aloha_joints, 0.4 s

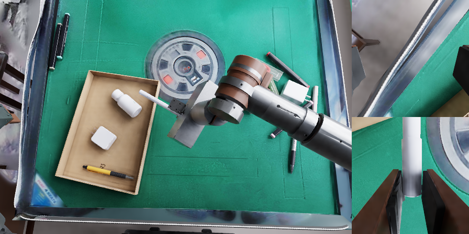R joints -24 86 24 -61 55 76 2, 508 -11 71, 21 24 -95, 87 -49 7, 15. L joints -115 -107 73 -118 24 120 -26, 460 451 92, 26 1 -96, 63 -76 17, 72. Camera 337 -16 758, 24 4 -97, 3 -100 -3
[-2.005, -1.869, 1.280, -2.068, 0.425, 2.096, -0.448, 1.00, -0.424, 1.494, 0.413, -1.068, 0.955, 1.325, 0.030, 0.21]

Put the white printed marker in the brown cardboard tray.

[-1.999, -1.871, 1.280, -2.070, 0.424, 2.092, -0.448, 1.00, -0.486, 1.812, 0.573, -0.865, 0.836, 1.399, -0.269, 0.00]
